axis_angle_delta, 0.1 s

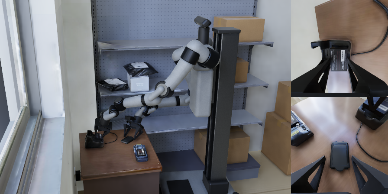R 397 -58 20, 44 55 -71, 77 -64 -1, 73. L 581 -12 66, 34 -19 -92, -94 -5 -34, 45. Camera 494 1736 935, -10 -93 -34, -99 11 0

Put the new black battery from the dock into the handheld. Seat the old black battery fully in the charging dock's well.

right position: 0.1 -0.2 -0.6; rotation: -0.94 0.05 0.34 0.2; gripper: 7.4
left position: 0.0 -0.2 -0.4; rotation: -0.74 0.13 -0.66 0.3; gripper: 3.4
